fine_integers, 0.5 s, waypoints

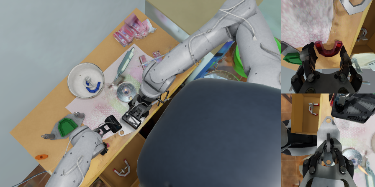R 275 -25 159, 1 64 -77, 100 -1 0, 11. L 327 144 114, 0 0 -100, -97 23 0, 75. Camera 198 25 1087, 12 -16 -98, -80 -59 0
27460,-2521,15870,-18239,-18098,-6657,1067,32693,14371,11433,-19420,24670,53,7531

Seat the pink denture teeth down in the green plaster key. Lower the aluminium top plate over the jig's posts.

27445,-2491,18321,-18238,-18101,-6684,0,35038,14939,16039,-17666,26045,43,3420
